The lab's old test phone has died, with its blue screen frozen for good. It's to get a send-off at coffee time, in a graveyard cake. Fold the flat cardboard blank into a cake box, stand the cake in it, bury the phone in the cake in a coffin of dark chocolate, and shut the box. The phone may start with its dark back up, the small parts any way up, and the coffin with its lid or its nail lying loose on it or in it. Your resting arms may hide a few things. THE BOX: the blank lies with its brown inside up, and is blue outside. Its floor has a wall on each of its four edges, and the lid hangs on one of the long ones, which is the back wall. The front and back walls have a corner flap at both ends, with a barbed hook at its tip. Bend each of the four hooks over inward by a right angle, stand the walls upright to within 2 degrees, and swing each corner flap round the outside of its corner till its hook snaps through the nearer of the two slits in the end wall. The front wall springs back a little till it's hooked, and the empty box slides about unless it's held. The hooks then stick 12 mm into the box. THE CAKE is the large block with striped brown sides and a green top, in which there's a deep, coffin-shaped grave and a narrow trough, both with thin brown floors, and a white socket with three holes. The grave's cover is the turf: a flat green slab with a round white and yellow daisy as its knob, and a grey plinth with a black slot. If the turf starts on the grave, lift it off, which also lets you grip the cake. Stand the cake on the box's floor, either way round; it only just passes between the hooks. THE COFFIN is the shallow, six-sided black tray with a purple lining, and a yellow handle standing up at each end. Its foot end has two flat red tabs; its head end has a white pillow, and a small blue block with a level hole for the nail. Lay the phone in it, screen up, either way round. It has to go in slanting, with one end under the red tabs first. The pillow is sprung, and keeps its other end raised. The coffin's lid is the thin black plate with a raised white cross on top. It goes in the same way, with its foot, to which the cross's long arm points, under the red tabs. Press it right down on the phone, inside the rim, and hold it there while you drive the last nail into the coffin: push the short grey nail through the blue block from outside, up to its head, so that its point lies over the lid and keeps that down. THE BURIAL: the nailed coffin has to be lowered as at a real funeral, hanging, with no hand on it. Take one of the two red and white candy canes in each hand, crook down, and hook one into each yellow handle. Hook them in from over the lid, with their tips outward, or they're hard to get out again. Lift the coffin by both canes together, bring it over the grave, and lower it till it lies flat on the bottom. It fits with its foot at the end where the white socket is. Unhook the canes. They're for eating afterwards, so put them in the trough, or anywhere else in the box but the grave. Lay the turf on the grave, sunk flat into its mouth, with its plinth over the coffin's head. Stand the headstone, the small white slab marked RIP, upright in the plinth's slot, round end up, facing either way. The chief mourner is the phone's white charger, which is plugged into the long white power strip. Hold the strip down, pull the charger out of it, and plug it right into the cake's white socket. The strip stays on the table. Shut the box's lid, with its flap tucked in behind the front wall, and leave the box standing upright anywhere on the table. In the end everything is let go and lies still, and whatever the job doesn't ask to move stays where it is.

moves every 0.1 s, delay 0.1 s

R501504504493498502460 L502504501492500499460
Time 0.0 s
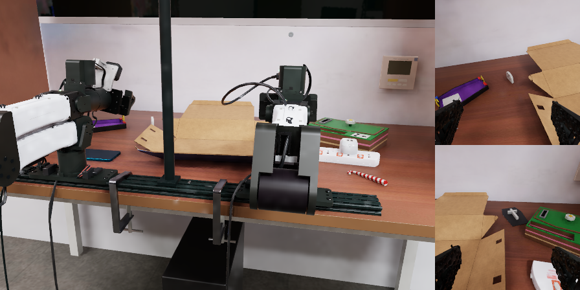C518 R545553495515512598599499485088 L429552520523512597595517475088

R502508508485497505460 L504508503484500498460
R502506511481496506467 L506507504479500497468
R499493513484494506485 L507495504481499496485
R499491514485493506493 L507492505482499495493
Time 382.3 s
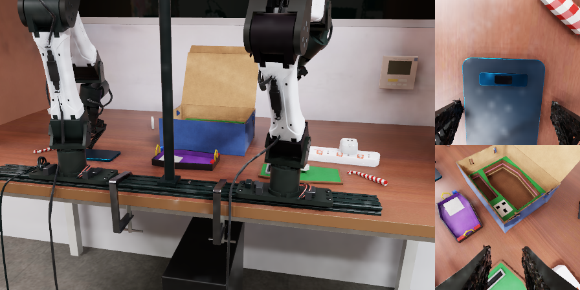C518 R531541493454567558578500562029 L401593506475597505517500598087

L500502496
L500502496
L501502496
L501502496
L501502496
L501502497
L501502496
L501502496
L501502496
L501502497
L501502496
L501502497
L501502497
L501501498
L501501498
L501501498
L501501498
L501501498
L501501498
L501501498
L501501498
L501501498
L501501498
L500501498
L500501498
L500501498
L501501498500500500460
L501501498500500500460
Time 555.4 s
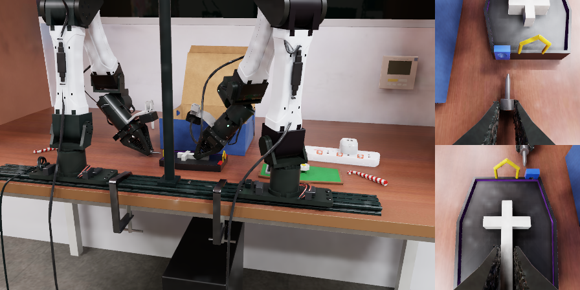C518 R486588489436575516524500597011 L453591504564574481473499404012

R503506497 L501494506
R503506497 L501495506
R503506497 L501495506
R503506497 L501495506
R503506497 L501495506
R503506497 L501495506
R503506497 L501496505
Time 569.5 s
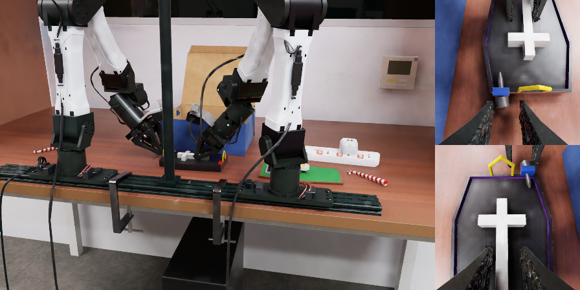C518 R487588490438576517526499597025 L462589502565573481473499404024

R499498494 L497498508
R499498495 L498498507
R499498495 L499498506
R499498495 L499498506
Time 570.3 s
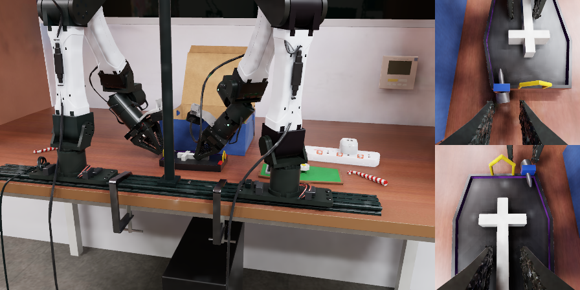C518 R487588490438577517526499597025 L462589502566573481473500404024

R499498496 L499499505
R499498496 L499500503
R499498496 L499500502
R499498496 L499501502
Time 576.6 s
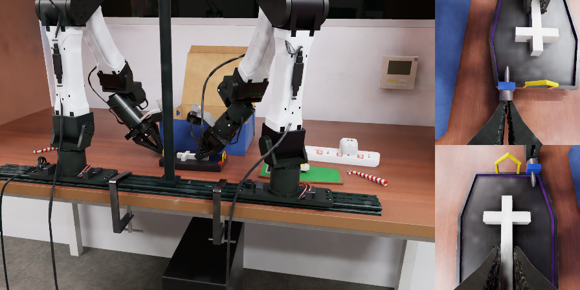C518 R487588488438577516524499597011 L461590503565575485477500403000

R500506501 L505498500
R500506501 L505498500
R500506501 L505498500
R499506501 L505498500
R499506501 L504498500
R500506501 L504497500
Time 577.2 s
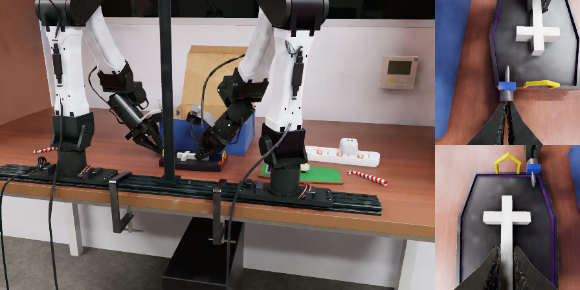C518 R487588488438577516524499597011 L461590503564575485477500403000

R500506501 L504497499
R500506501 L504497500
R500504500499500500516 L503497500
R500502501499500500516 L503497500
R499501501499500500513 L502498500
R499499500 L502497500
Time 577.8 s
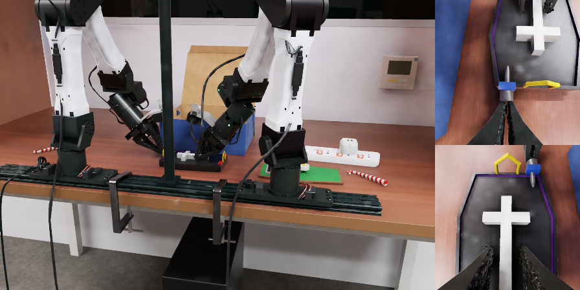C518 R487588488438577516524499597025 L461590503564576485477501403000

L501497500
R499498502 L499497501
R499498502 L497498502
R499498502 L494498502
R499498502 L495498502
R499498502 L493498503
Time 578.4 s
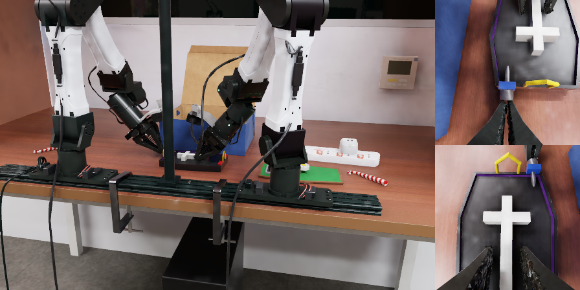C518 R487588488438577516524499597025 L461589503565575485476501403000

R498498502 L492499503
R498498503 L493499504
R498498503 L496499504
R498498503 L497499504
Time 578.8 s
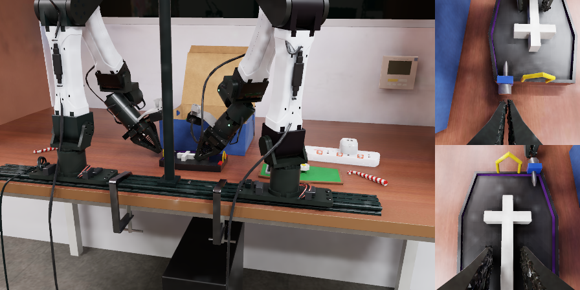C518 R487588488438577515524500597025 L460589503565574485476501403000

R498498503 L497499504
R498498503 L497499504
R498498503 L497499504
R498498503 L497499504
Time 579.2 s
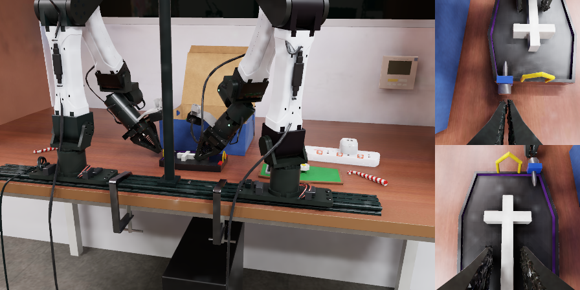C518 R487588488438577515524500597025 L460589503565574485476501403000

R498498503 L498499505
R498498503 L500499505
R498498503 L500500504
R499499502 L500500502
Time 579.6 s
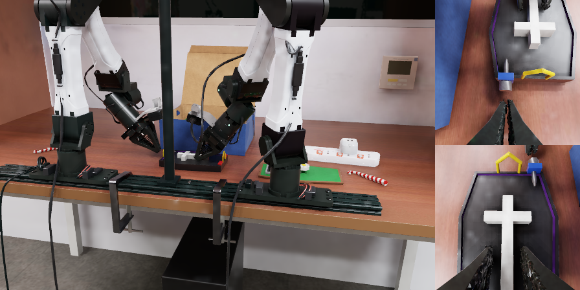C518 R487588488438577515524500597025 L459589503566574485476502403000

R499499502 L500500502
R499499502 L500501502
R499499502 L500500503
R499499502 L500500502
R499499502 L500501502
R499499502 L500501502
L500500502
L500500502
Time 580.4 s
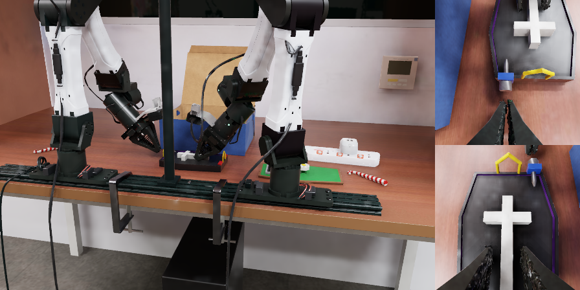C518 R487588488438577515523500597026 L459589503566574485476502403000

L500501502
L500500502
R507491499501500500507 L498495503499500500532
R515482497501500500507 L495491504499500500532
R522470500500504501500 L494487506501500499519
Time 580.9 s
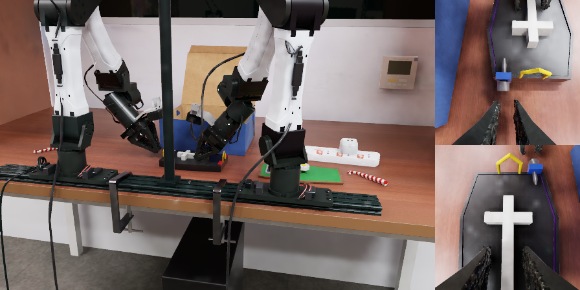C518 R489588486440579512524504597032 L458588502565574483476499403031

R523460508502507502500 L495485507503500499500
R514462513504506504500 L497487507504501499500
R512461517502509504500 L495487509504500500500
R515462516498513504500 L492489509503499502500
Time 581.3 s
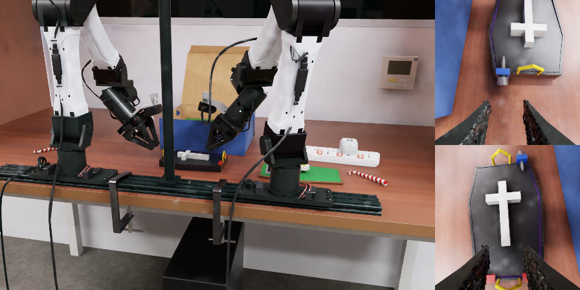C518 R496580487442580514532507595032 L456585503565574483476498403032

R512466516499512504500 L492491509503498502500
R513463518499515504500 L490492510504498504500
R517462516495518504500 L487493510502497507500
R514467515497516504500 L488494510503497506500
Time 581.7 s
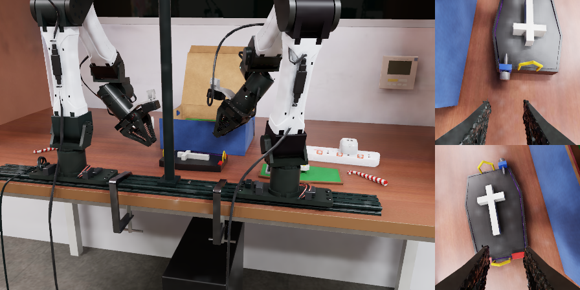C518 R502570491444581516546514588032 L454583504564575483479496402032

R516467516497518504500 L487495511503496507500
R520467514494520503500 L484495510502495508500
R526465516494523503500 L482496511501495510500
R528467518494525503500 L481497512501494511500
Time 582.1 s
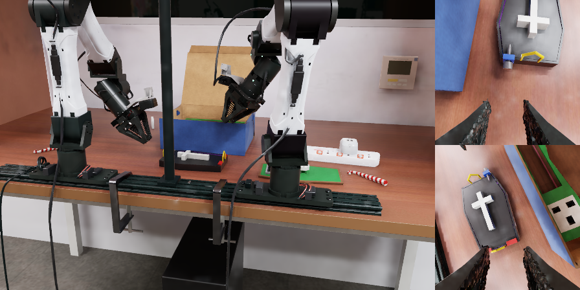C518 R508562494446582520560521578032 L451582505561578485482495402032

R529473515492525503500 L481498512500493511500
R530476514491526503500 L480498511500492511500
R530480513491526503500 L480498511500492511500
R531481511491526503500 L479497511500492512500
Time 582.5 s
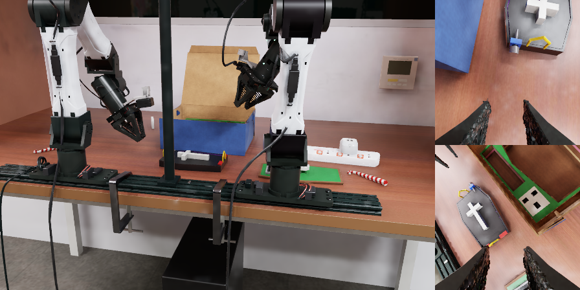C518 R518553499450583525578530555032 L445582508554583487489492401032

R532482509491526503500 L479497511500492512500
R532483508491526503500 L479497511500492512500
R532485507491526503500 L479497511499492512500
R532486506491526503500 L479497511499492512500
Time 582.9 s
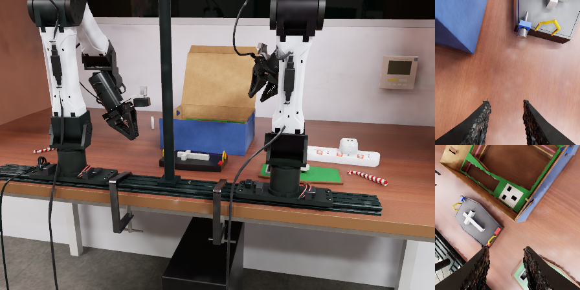C518 R528549501455585528588537529032 L440581510547587489496489401032

R533487504491526503500 L478498511499492512500
R533488503491526503500 L478499510499491512500
R533489501491526504500 L478500510498491512500
R533490500491526504500 L478500509498491512500
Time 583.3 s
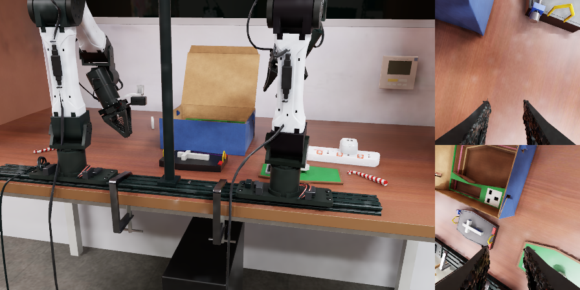C518 R537546501459586530591542504032 L435580512541591491502489401032

R533491499491526504500 L478500509498491512500
R533491498491526504500 L478501508497491512500
R533492496492526504500 L478501508496491512500
R533493495492527504500 L477501508496491513500
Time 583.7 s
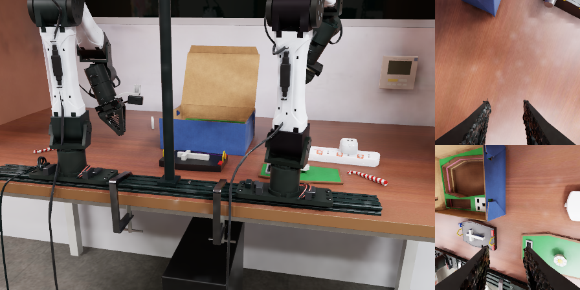C518 R548543501463588531585546473032 L430580514533594492511488401032

R532494493492527504500 L477501508497492513500
R532495492491526504500 L477501509497491513500
R531497491491526505500 L477501508497491512500
R531498490492526505500 L476501508496491512500
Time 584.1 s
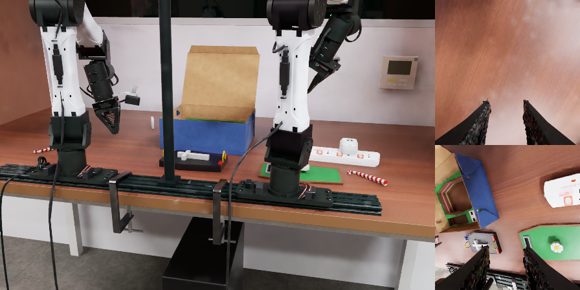C518 R558542499467589532571546447032 L424579517524597492519487403032

R531499488492527505500 L476501508496491512500
R530498487492527504500 L476501508497491513500
R530499486492526505500 L477500508497491513500
R529500485492526505500 L476500507497491513500
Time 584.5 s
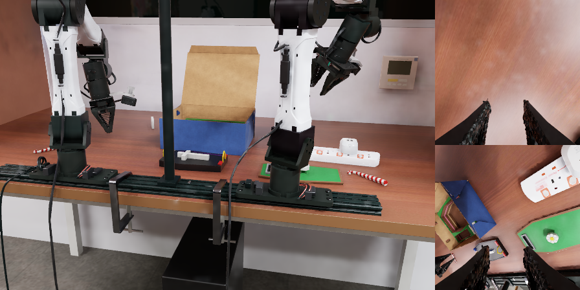C518 R566543495469589533554545429032 L420579518517598490526486404032

R529502484492526505500 L476500508497491513500
R528503483492526505500 L476500507497491513500
R527504481492527506500 L476500507497491513500
R526505480492527506500 L476500507497491513500
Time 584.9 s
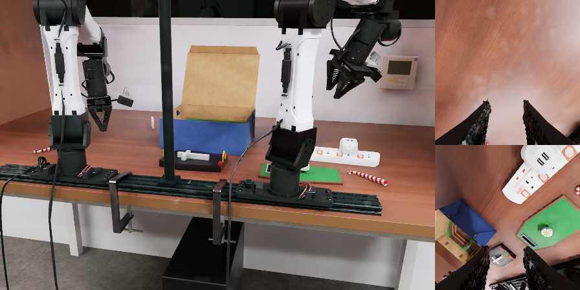C518 R576544490472590533527540413032 L414579520508599489534487407032

R525506479492526506500 L475500507497491513500
R524507478492526506500 L475500507497491513500
R524508477492526507500 L475499507497491513500
R523510475492527507500 L475499507497491513500
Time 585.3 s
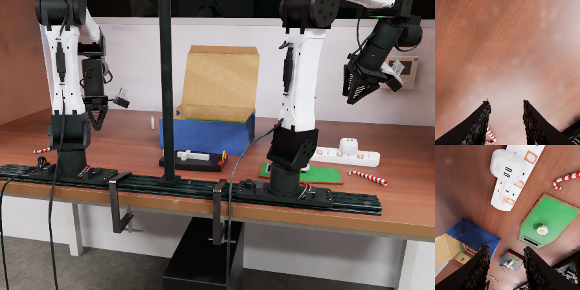C518 R584547483474591534500535406032 L409579522500599487542488410032

R521512474492526507500 L475499507497491513500
R519513474492526507500 L475499507497491514500
R517517472491526508500 L476499507497491514500
R516521471491527509500 L475499507497491514500
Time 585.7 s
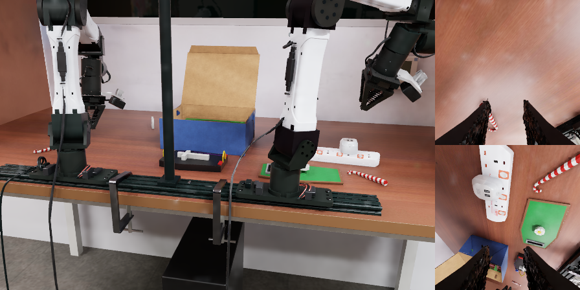C518 R591549477476591534476529407032 L404578524494599484548489413032

R514525470491527510500 L475499507497491514500
R512527470492527510500 L474499507497491514500
R511531469492526510500 L475498507497492514500
R509533468492526511500 L475498506498491514500
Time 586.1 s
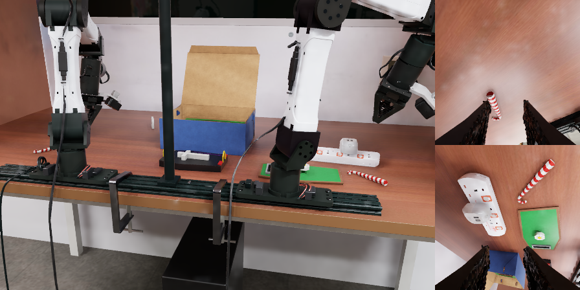C518 R598557467478591535447519417032 L398578526485597480556492417032

R507535470492525511500 L476498506498492513500
R504532473493522510500 L477498505498492512500
R502527477494519508500 L479499505498493511500
R499518484495513506500 L484499503498495509500
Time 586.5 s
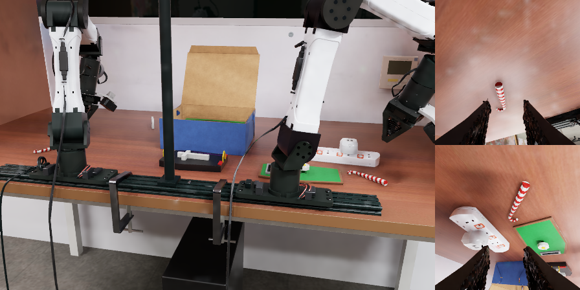C518 R601565460478591535430510430032 L394578528480595478561494421032

R498516486496511505500 L486499503498496509500
R498516487496510505500 L487499503499496508500
R498517486496510505500 L487499503499496508500
R498515487497508505500 L487499502499496508500
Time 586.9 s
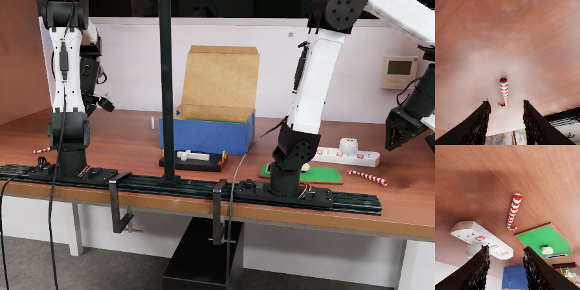C518 R602569457479591535422506437032 L392577528477594477563496422032

R497513488497507504500 L487500503499497507500
R497512489497507504500 L488500502499497507500
R497512490497507504500 L488500502498497507500
R497513490497507504500 L489499502498497507500
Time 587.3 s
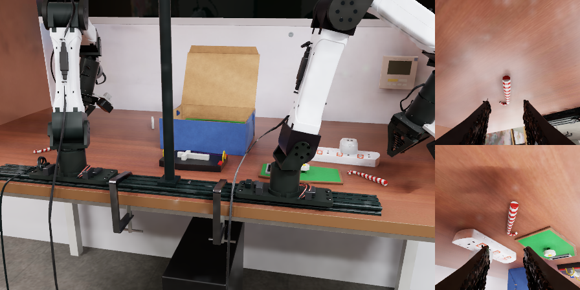C518 R603572454479591536419504442032 L391577529475594476564497423032

R496511491497506503500 L489500503499497506500
R495509492497504503500 L490500502499497506500
R495507494497503502500 L491500502499498506500
R495506494498502502500 L492500502499498505500
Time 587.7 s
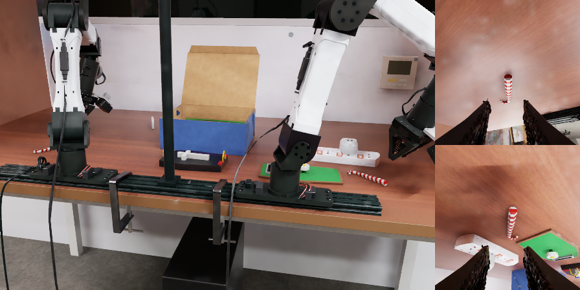C518 R604574453479591536416502445032 L390577529474593475565497424032

R495506494498502502500 L492500501499498505500
R495506495498502502500 L492500501499498505500
R495506495498502502500 L492500501499498505500
R494505495498502502500 L492500501499498505500
R494505495498502502500 L492500501499499505500
R494506495498502502500 L494500501500499504500
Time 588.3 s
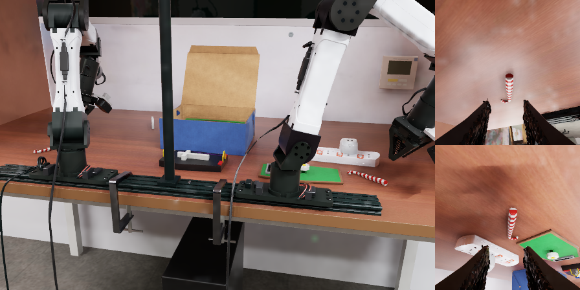C518 R604574453479591536416502445032 L389577529473593474566498425032

R495506495498502502500 L496499501500499503500
R495505495498502502500 L497499501
R495505495498502502500 L497499501
R495505495498502502500 L497500501
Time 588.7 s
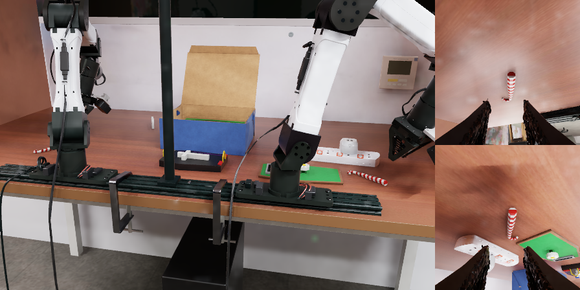C518 R604574453479591536416502445032 L389577529472592474566499425032

R495505495498502502500 L498500501
R495505495498502502500
R496504496
R498503497
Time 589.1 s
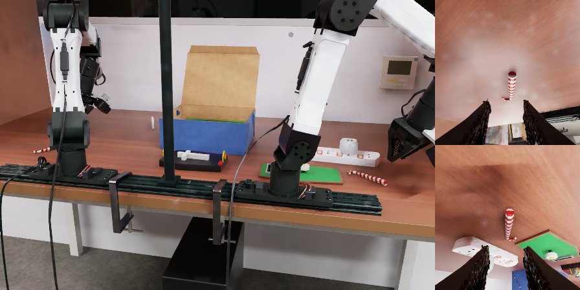C518 R603575452478591535416500446032 L388577529471592474566500425032

R499501498
hold
hold
hold
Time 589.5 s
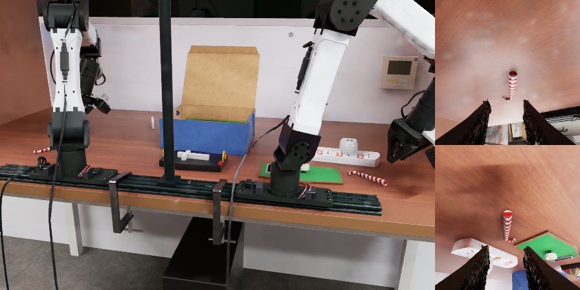C518 R603575452478591535415499447032 L388577529471592474567500425032

hold
hold
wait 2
R499507503 L497508496
R497515506500501500500 L494515493
